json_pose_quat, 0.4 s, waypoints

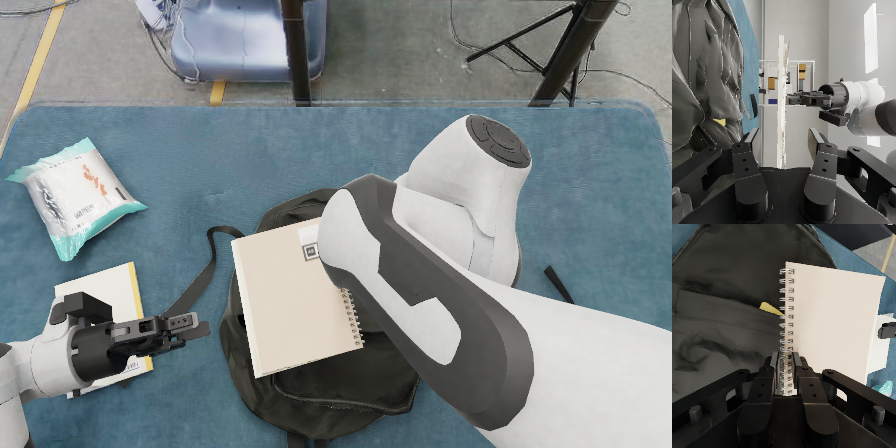R 437 -27 192, -12 40 -91, -27 87 41, 13. L 366 196 172, 28 -96 1, 0 1 100, 50. Camera 242 -20 847, 39 2 -92, 2 -100 -1
{"right": {"position": [0.437, -0.027, 0.192], "rotation": [0.032, 0.144, -0.967, -0.209], "gripper": 0.013}, "left": {"position": [0.366, 0.196, 0.172], "rotation": [0.702, 0.698, 0.101, 0.098], "gripper": 0.050}}

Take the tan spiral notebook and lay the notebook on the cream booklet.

{"right": {"gripper": 0.000}, "left": {"position": [0.391, 0.122, 0.170], "rotation": [0.698, 0.700, 0.107, 0.104]}}
